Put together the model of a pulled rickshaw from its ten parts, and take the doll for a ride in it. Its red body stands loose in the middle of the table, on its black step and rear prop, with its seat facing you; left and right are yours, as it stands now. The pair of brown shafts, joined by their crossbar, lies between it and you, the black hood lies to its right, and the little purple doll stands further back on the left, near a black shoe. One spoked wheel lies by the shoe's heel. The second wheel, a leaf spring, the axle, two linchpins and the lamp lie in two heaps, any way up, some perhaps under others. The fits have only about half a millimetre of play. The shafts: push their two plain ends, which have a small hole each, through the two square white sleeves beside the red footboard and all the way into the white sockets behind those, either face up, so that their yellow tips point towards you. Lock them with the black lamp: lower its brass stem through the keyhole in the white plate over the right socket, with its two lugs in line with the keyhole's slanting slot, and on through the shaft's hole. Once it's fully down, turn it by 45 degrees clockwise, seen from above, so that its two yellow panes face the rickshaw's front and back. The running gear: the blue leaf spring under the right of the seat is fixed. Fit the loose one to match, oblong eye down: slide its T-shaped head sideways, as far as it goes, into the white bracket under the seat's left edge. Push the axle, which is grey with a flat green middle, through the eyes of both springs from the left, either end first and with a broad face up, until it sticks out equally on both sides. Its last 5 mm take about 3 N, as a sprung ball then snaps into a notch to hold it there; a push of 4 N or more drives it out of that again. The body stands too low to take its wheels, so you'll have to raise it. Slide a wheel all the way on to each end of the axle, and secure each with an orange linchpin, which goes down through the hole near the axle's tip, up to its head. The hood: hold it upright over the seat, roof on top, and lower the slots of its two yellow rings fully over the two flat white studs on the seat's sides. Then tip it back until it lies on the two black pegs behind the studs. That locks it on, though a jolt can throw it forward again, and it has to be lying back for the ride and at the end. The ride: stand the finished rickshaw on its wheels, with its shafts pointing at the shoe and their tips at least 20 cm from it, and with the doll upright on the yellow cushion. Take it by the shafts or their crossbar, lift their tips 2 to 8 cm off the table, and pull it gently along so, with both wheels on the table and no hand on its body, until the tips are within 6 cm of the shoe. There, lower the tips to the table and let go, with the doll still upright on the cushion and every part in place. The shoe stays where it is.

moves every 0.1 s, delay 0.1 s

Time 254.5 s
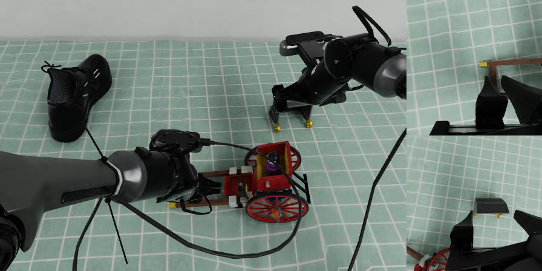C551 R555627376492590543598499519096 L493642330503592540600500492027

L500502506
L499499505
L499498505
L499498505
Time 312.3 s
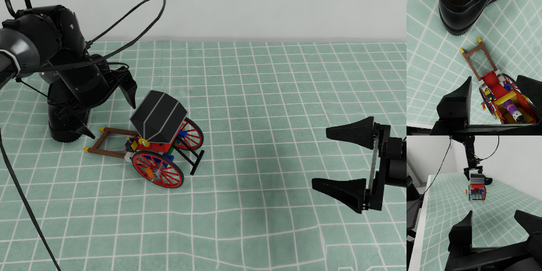C551 R548602323415533540542499591099 L457618356514598514575480563090

done
